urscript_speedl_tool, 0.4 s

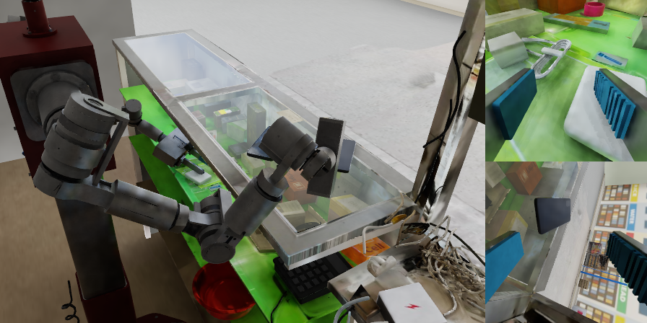R 197 487 817, 29 43 86, 15 -90 40, 73. L -134 812 1260, 83 43 -34, -38 0 -93, 50. Camera 841, 0 53 85, 100 0 0

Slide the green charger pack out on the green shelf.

speedl(in_tool([0.000, 0.000, 0.000, 0.00, 0.00, 0.00]), a=5) # right
rq_move(1) # right
speedl(in_tool([-0.010, 0.005, -0.021, -0.07, 0.02, 0.02]), a=5) # left
rq_move(84) # left
